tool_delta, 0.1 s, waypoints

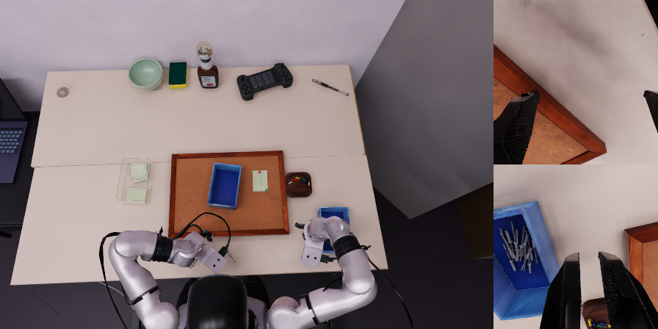R 200 1043 157, 0 100 0, -98 0 20, 15. L -134 1078 118, -1 100 -1, -59 -1 -81, 81. Camera 1130, 1 94 35, 100 -1 0

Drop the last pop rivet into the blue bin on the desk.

R528568509500500476501 L460527493500501490501
